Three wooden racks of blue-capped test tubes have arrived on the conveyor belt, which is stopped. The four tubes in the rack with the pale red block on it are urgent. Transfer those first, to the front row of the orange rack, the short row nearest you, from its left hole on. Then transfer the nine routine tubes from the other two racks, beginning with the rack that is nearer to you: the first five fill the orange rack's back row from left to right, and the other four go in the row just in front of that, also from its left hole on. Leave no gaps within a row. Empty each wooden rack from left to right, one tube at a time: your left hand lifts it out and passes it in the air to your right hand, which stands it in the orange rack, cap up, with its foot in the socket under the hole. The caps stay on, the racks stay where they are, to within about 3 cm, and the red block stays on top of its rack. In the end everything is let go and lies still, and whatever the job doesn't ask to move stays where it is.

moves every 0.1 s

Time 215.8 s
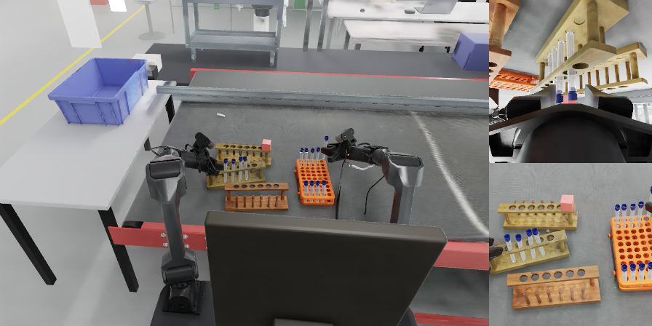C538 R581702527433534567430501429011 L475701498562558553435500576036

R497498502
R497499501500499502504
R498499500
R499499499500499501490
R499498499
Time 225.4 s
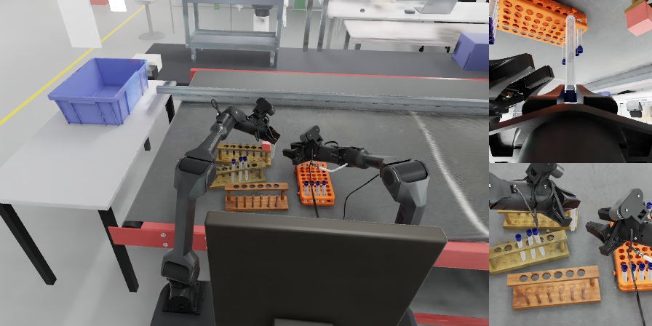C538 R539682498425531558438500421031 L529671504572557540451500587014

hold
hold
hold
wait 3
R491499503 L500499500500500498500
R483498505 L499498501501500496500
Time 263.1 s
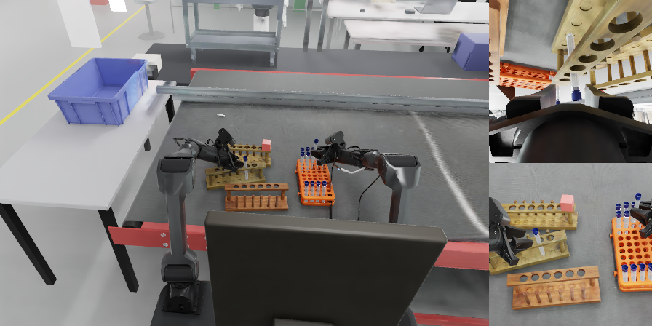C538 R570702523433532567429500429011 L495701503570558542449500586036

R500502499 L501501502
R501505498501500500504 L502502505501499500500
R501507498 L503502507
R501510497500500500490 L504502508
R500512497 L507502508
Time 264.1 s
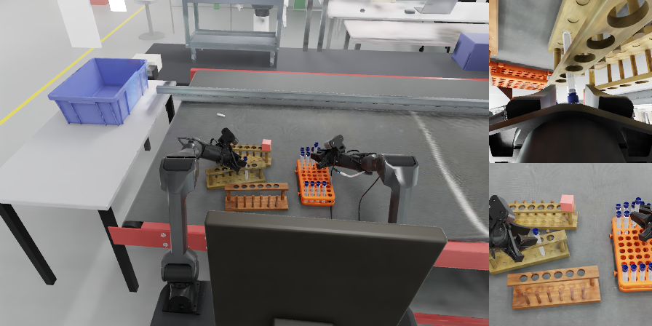C538 R570706523434532568428501430011 L497703506570558542449500586036

R499510496 L508499506
R499510496500498500490 L508498506
R499511496 L508498507
R499511496500498500504 L509498507
R499509496 L507499506
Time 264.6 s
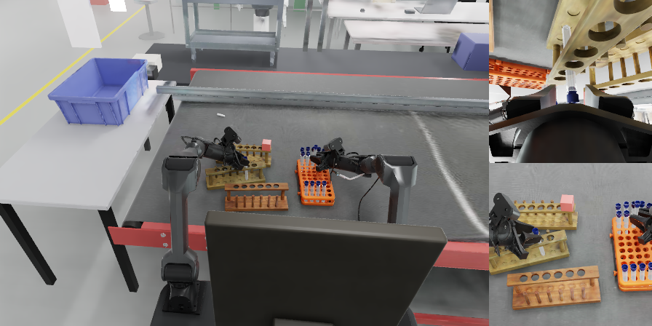C538 R570710523434532568429501430011 L500703508570558542449500586036

R499509496500499501490 L506499503
R499509496 L505498500501500500500
R498508496500498501504 L504498499
R499508496 L503498500
R498509496501498500490 L503498500
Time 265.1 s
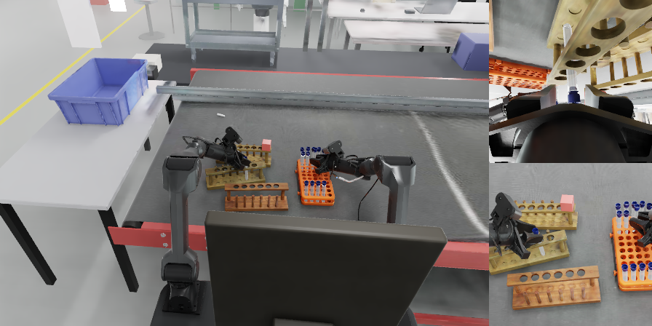C538 R570713523434533568428500430011 L501703508570558542449501586036

R498507496 L503498500
R498507496501498501504 L503498500
R498508496 L504498500
R498507496501498501490 L503498500
R498505496 L501498500
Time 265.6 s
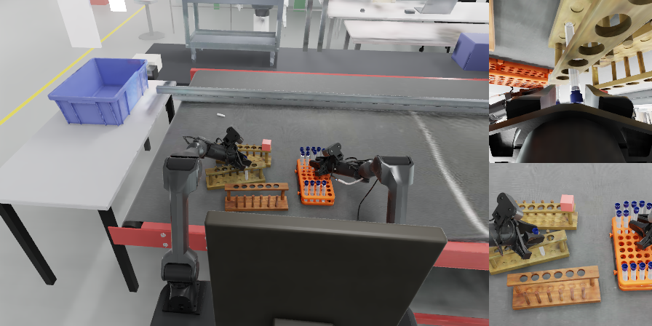C538 R570716523434533568428501430011 L502703508570558541449500586036

R498502496501498501504
R498500496
R498500495500498501490
R498499495
R498499495501498501504
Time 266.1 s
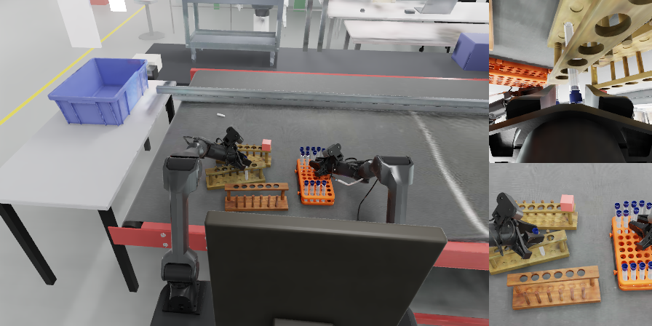C538 R570717523434533568428500430011 L502703508570558542448500586036

R498500496
R498499497501498500490
R499499498
R500500499500500500504
hold
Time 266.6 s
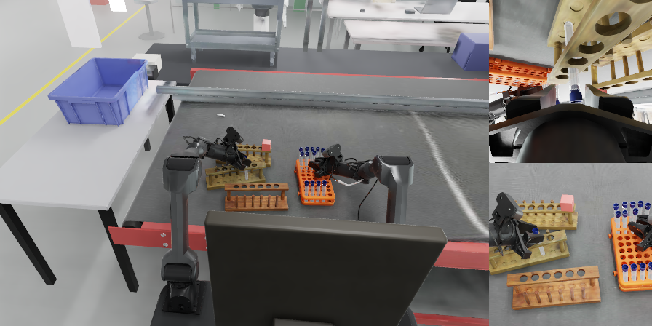C538 R570717522433532567430501429011 L502703508570558542448500586036

R500500499500500500490
hold
R500500500500500500504
hold
R500500500500500500490
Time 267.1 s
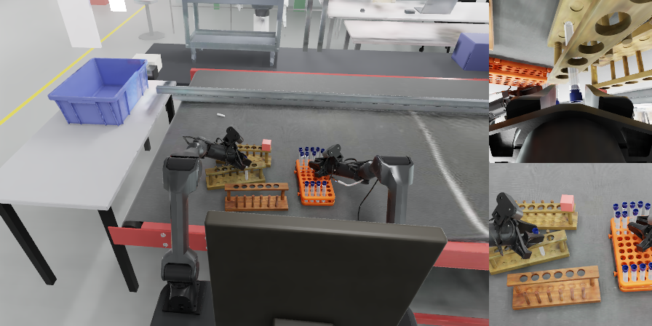C538 R569717522433532567430500429011 L502703508570558542448500586036

R500500500500500500514 L500501500500500500474
R500499500500500500508 L500501500500500500474
R500499500 L500500500500500500486
R501499501
hold
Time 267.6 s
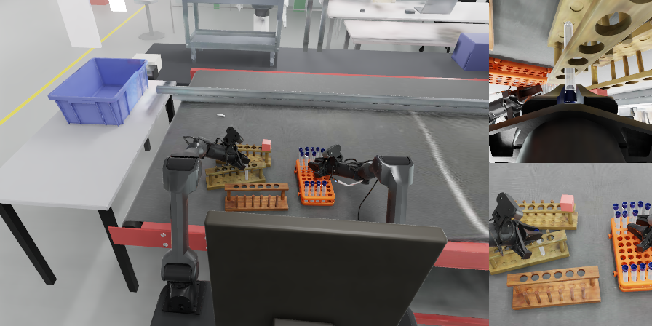C538 R569717522433532567430500429019 L502703508570557542449500586014

hold
L500500500500500500506
R508497495 L500490500
R515495489 L500481500
R519480484 L500466500
R518464482 L501456499
R508450480 L501451497
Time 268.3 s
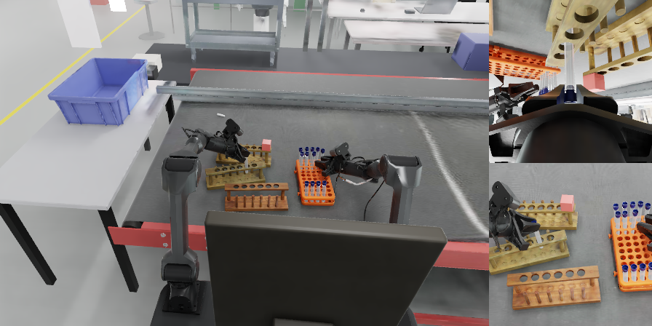C538 R576709517433532567430501429019 L502692508570557543448499585014

R500444479 L501451497
R485457479498498501500 L500455493
R476472480497498500500 L500459491
R470485481496498500500 L500462489
R478496488496500500500 L500474494
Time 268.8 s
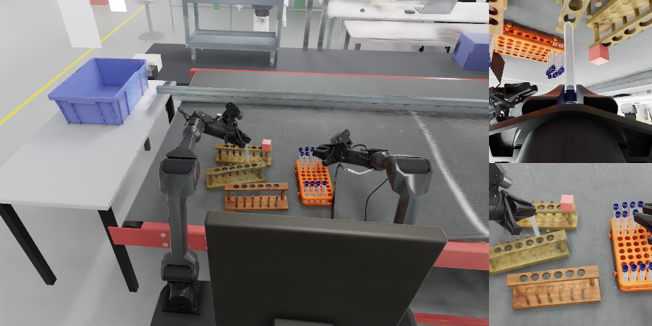C538 R568691508428529563434502425019 L502675505571558541450500586014

R478497490497501500500 L511482497
R475496490497501499500 L523487498
R470494487497501499500 L531487498
R467492486497501500513 L536489502502499499500
R467492486497501500513 L538492507503498499500
